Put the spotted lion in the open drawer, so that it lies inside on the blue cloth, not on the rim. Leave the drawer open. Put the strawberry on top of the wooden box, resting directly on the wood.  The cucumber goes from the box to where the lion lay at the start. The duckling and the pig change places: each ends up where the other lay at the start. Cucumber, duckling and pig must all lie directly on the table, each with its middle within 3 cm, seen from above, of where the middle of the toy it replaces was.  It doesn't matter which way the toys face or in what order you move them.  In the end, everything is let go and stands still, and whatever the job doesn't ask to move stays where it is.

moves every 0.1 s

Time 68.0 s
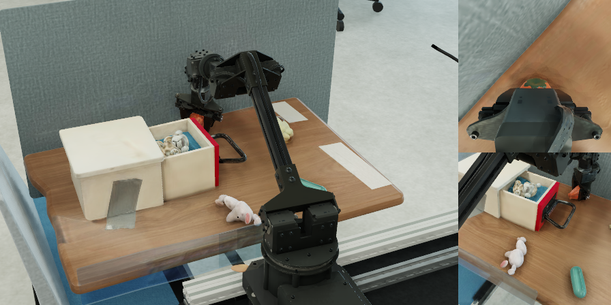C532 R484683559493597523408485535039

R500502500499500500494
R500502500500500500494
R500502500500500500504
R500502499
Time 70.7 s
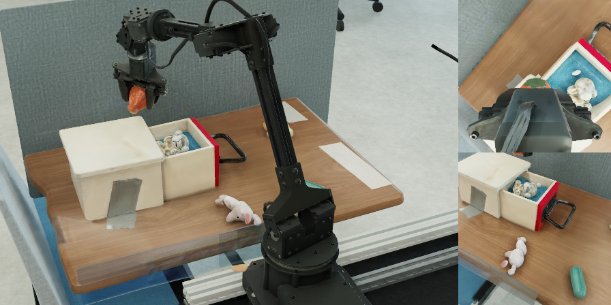C532 R461649521494597522408486537039

R477499467
R478502469
R481503473
R485503479
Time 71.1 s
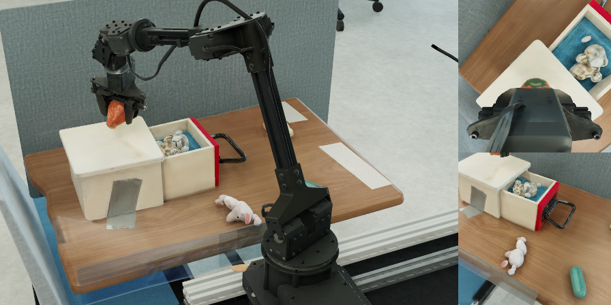C532 R453651510494597522408486537039

R490506486
R493509490
R495509492
R497509494
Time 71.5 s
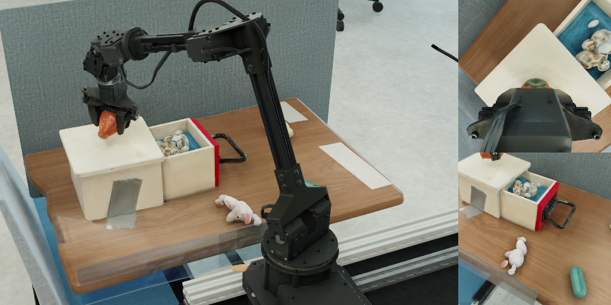C532 R451653507493597523408485536039

R497508495
R498507497
R499508499
R500509499
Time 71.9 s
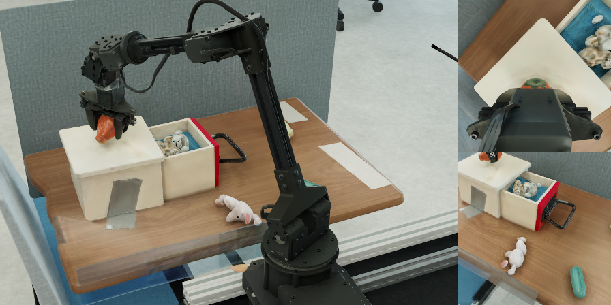C532 R450655506492597524408484536039

R501510499
R501507499
R500504499499500499518
R500502500500500500518
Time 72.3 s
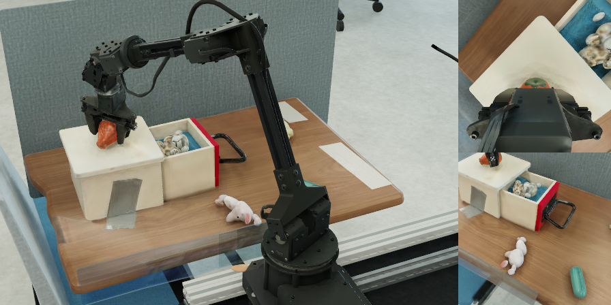C532 R450657506492597523408484536049

R500502499500500500512
hold
R500502499
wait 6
R501493499
R502485497
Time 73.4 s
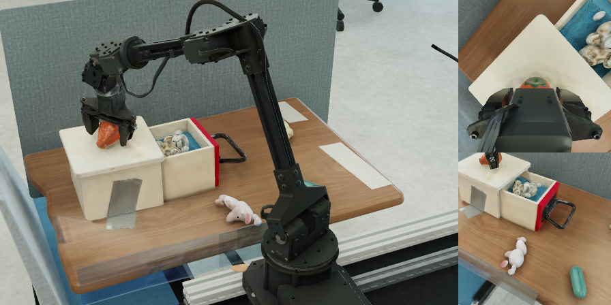C532 R450657506492597523408484536055

R503469493
R503456489
R509456482
R516462476
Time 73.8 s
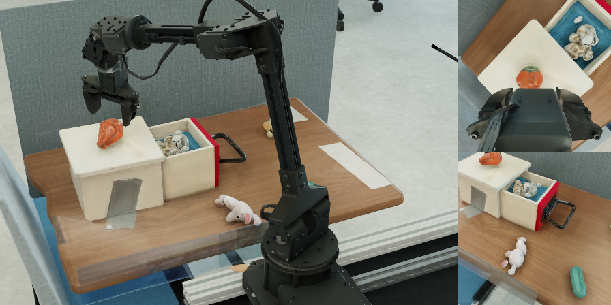C532 R454644501494597523408485536055

R515477481
R508487489
R505495493
R505496493
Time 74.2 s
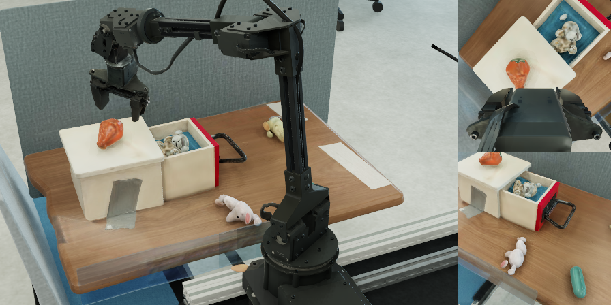C532 R458640496493597524408485536055

R505495493
R504496495
R501497497
R500498499
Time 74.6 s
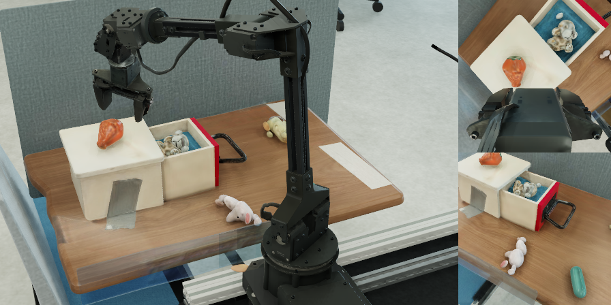C532 R459639495493597524408485535055

R500498499
R500498499
R500498499
R500498498
R500499498
hold
R500498499
R500498499
R500498499
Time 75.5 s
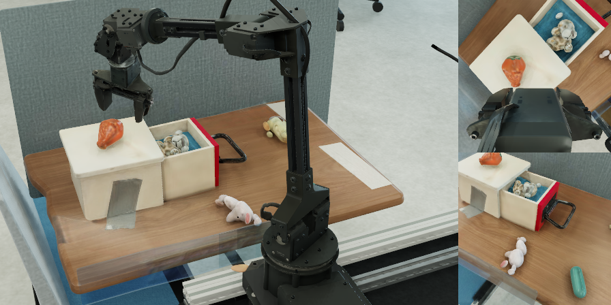C532 R459639495493597524408485535055

R499498499
R500498499
R500498499
R500498500
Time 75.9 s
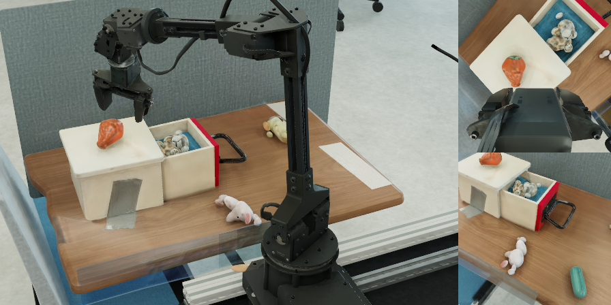C532 R459639495493597524408485535055

hold
hold
R500498499
hold
